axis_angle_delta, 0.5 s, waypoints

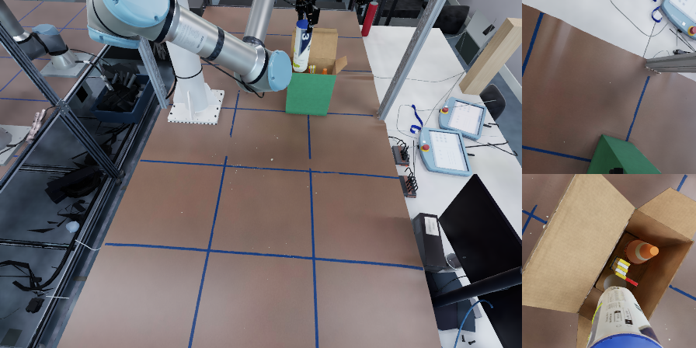R 526 37 426, -1 1 -100, 47 -88 -1, 75. L 784 214 419, 0 -29 -96, 33 -90 28, 1. Camera 421 -1128 995, -4 57 -82, 100 7 0

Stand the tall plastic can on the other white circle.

right position: 0.0 -0.1 -13.1; rotation: 0.64 0.77 -0.05 0.1; gripper: 3.5
left position: 0.0 0.0 0.0; gripper: 0.1
